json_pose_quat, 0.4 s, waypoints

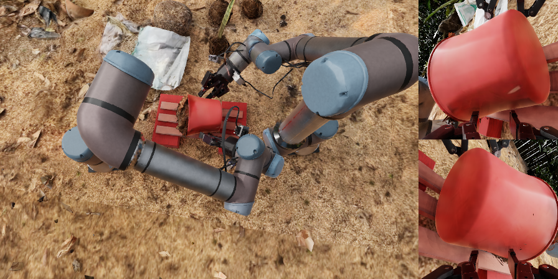R 188 -22 107, -46 74 -49, 14 61 78, 42. L 16 -14 106, 53 69 -49, 8 -62 -78, 42. Camera -243 -12 978, 27 -2 -96, -9 -100 -1
{"right": {"position": [0.188, -0.022, 0.107], "rotation": [0.243, 0.044, -0.862, -0.442], "gripper": 0.042}, "left": {"position": [0.016, -0.014, 0.106], "rotation": [0.427, -0.860, 0.086, -0.267], "gripper": 0.042}}

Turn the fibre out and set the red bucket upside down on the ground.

{"right": {"position": [0.182, -0.020, 0.117], "rotation": [0.246, 0.036, -0.874, -0.417]}, "left": {"position": [0.021, -0.011, 0.116], "rotation": [0.405, -0.870, 0.080, -0.269]}}
